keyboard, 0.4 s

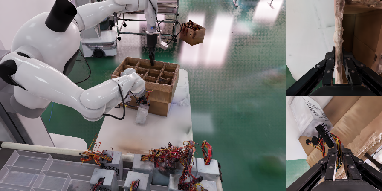R -12 773 939, 7 72 69, -51 -57 65, 7. L 70 782 1297, 6 100 -1, -29 1 -96, 12. Camera 1029, 0 64 77, 100 0 0

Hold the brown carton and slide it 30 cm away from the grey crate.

R> f10 s1 k1 e1 j1 x7 L> x12
